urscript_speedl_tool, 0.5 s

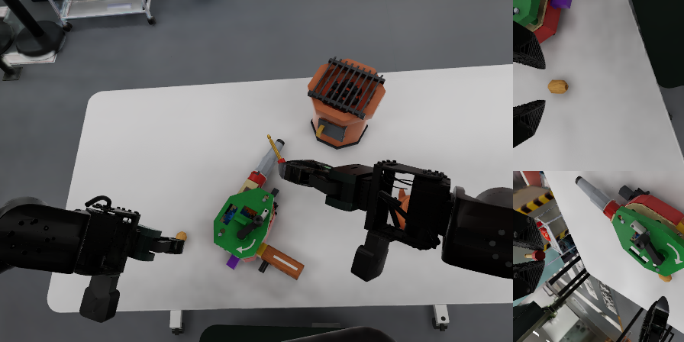R -1 613 295, -71 48 52, -69 -62 -37, 13. L -255 771 207, 12 96 25, -95 4 31, 40. Camera 854, -8 90 42, 100 9 0

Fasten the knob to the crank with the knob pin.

speedl(in_tool([0.000, 0.000, 0.000, 0.00, 0.00, 0.00]), a=5) # right
rq_move(255) # right
speedl(in_tool([0.005, 0.003, 0.019, -0.06, 0.03, 0.03]), a=5) # left
rq_move(145) # left
